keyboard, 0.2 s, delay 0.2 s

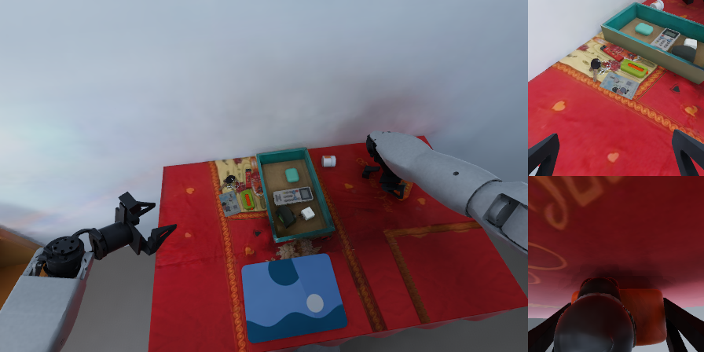R 468 780 452, 55 77 -32, 50 0 86, 67. L -267 614 275, 59 50 63, 73 -1 -68, 89. Base. Head -8 56. Camera 805, -1 84 54, 100 1 0

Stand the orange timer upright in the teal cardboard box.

R> a9 r17 s8 k1 q1 j2 x13 L> s1
